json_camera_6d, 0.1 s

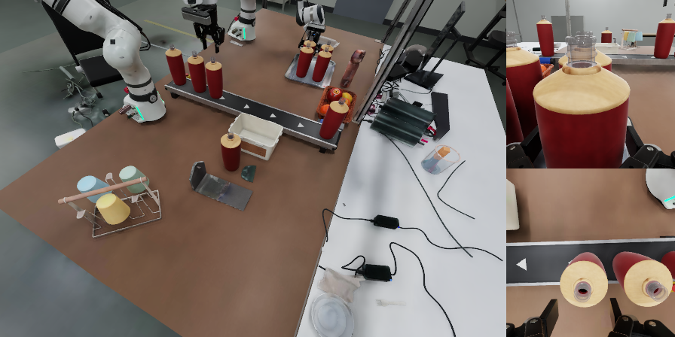R -191 -547 960, -6 59 81, -91 -37 21, 60. L 360 -765 1401, -36 87 -34, -93 -32 16, 88. Camera 772, 6 -59 -81
{"right": {"position": [-0.191, -0.547, 0.960], "rotation": [-0.421, 0.720, -0.552, -0.905, -0.371, 0.207], "gripper": 0.060}, "left": {"position": [0.360, -0.765, 1.401], "rotation": [-0.031, -0.378, -0.925, -0.932, -0.324, 0.164], "gripper": 0.088}}

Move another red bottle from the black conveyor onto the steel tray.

{"right": {"position": [-0.190, -0.535, 0.974], "rotation": [-0.422, 0.719, -0.552, -0.905, -0.372, 0.208], "gripper": 0.060}, "left": {"position": [0.366, -0.788, 1.395], "rotation": [-0.035, -0.375, -0.926, -0.931, -0.325, 0.166], "gripper": 0.088}}
